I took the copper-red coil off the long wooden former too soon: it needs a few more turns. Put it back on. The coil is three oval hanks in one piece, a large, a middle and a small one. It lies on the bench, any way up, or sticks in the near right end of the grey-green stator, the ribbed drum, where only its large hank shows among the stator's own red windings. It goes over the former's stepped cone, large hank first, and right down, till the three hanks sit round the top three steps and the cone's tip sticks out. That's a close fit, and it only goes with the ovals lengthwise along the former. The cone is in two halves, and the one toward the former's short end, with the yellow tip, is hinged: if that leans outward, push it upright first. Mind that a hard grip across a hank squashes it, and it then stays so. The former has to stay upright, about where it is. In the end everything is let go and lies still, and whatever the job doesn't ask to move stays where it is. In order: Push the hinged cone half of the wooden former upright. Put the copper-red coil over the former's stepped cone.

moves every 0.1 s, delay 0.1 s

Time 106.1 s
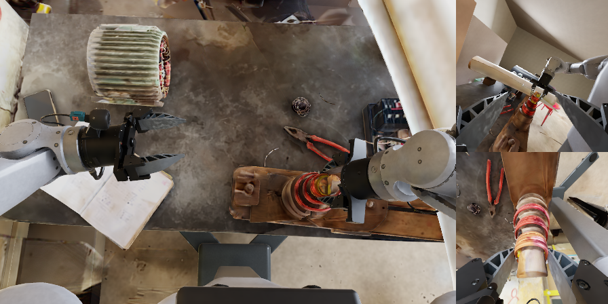C575 R543672281458591502487497401043e625591229 L482643297599495510506450413082e386597240

hold
hold
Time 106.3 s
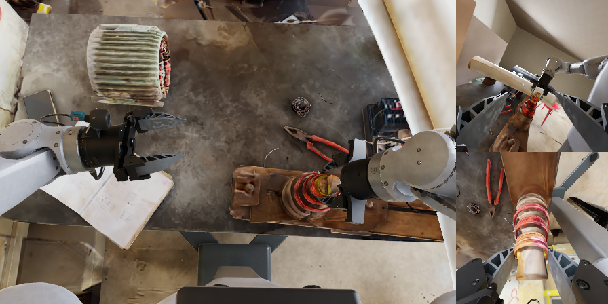C575 R543672281458591503487497401043e625591229 L482643297599495510506450413082e386597240

hold
hold
R500501500500500500530
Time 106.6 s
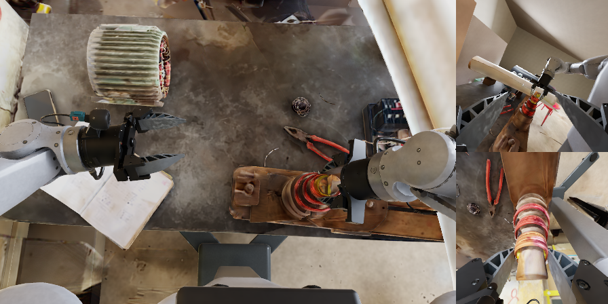C575 R543672281458591503487497401043e625591229 L482643297599495510506450413082e386597240

R500501500500500500530
R500500500500500500518
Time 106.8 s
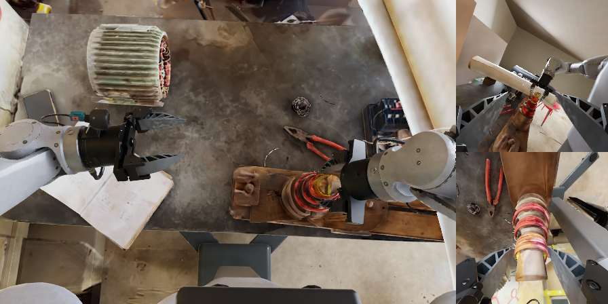C575 R543672281458591502487497401062e625592229 L482643297599495510506450413082e386597240

hold
hold
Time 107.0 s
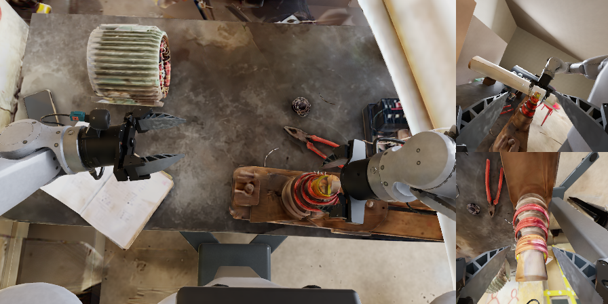C575 R543672281458591502487497401072e625592229 L482643297599495510506450413082e386597240

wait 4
R502496500
R504491500
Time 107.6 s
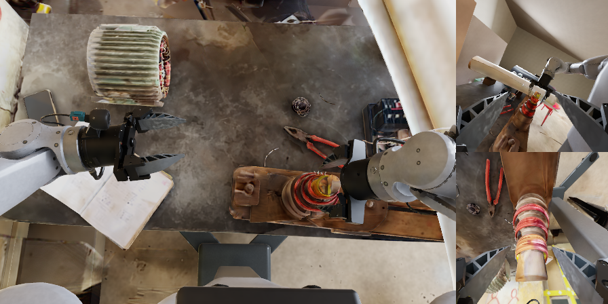C575 R543672281458591502487497401072e625591229 L482643297599495510506450413082e386597240

R509480501
R512472500
